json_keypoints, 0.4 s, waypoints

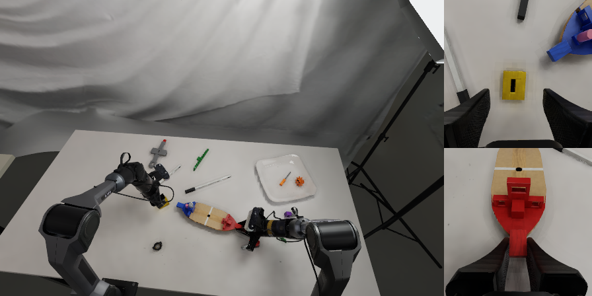R 277 -103 28, 20 74 -64, 97 -26 0, 18. L 352 227 70, 13 -22 -97, -75 -66 5, 61. Camera -70 -37 919, 64 3 -77, 9 -100 3
{"right": {"points": [253.0, -191.8, 104.8, 258.3, -98.0, 27.7, 295.0, -107.8, 27.7]}, "left": {"points": [336.4, 253.7, 186.5, 321.4, 201.0, 72.3, 382.4, 254.0, 68.5]}}

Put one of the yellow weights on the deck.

{"right": {"points": [252.9, -191.8, 104.7, 264.9, -99.8, 27.6, 288.2, -106.0, 27.6]}, "left": {"points": [338.2, 249.6, 175.3, 325.2, 200.2, 59.4, 389.2, 249.7, 59.3]}}
